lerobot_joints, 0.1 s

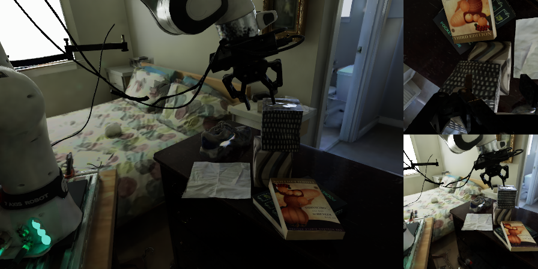R joints 33 -10 -33 -140 -10 152 -54, 550 9 306, 34 2 -94, -84 47 -29, 60. Camera 267 -551 525, 20 88 -44, 97 -25 -6
{"j1.pos": 33.4, "j2.pos": -10.2, "j3.pos": -32.9, "j4.pos": -140.0, "j5.pos": -10.1, "j6.pos": 151.6, "j7.pos": -53.7, "grip.pos": 68}

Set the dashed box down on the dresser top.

{"j1.pos": 37.4, "j2.pos": -3.3, "j3.pos": -34.8, "j4.pos": -131.7, "j5.pos": 2.6, "j6.pos": 146.0, "j7.pos": -61.6, "grip.pos": 60}
